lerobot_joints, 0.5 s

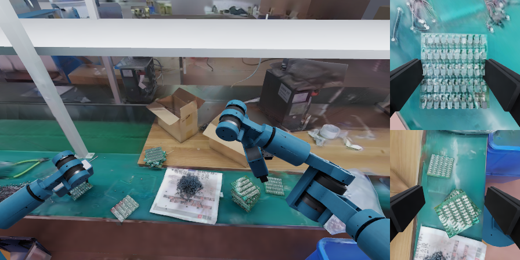R joints 160 -98 25 71 49 -132 -26, 485 -243 196, 0 -44 -90, -100 0 0, 72. L joints -111 -66 133 -104 -5 105 -94, 522 507 45, 26 35 -90, 80 -59 0, 69. Torso joints 259. Base. Camera 61 0 746, 77 0 -64, -1 -100 0
{"right_j1.pos": 160.5, "right_j2.pos": -98.4, "right_j3.pos": 25.5, "right_j4.pos": 71.1, "right_j5.pos": 49.2, "right_j6.pos": -132.3, "right_j7.pos": -26.2, "right_grip.pos": 100, "left_j1.pos": -110.9, "left_j2.pos": -66.2, "left_j3.pos": 133.4, "left_j4.pos": -103.7, "left_j5.pos": -5.3, "left_j6.pos": 104.7, "left_j7.pos": -93.6, "left_grip.pos": 96, "t1.pos": 259.1, "forward.pos": 0.0, "left.pos": 0.0, "turn_left.pos": 0.0}

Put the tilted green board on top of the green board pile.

{"right_j1.pos": 160.5, "right_j2.pos": -98.4, "right_j3.pos": 25.5, "right_j4.pos": 71.1, "right_j5.pos": 49.2, "right_j6.pos": -132.3, "right_j7.pos": -26.2, "right_grip.pos": 100, "left_j1.pos": -120.6, "left_j2.pos": -76.9, "left_j3.pos": 137.6, "left_j4.pos": -89.1, "left_j5.pos": -7.4, "left_j6.pos": 102.2, "left_j7.pos": -91.5, "left_grip.pos": 62, "t1.pos": 259.1, "forward.pos": 0.0, "left.pos": 0.0, "turn_left.pos": 0.0}
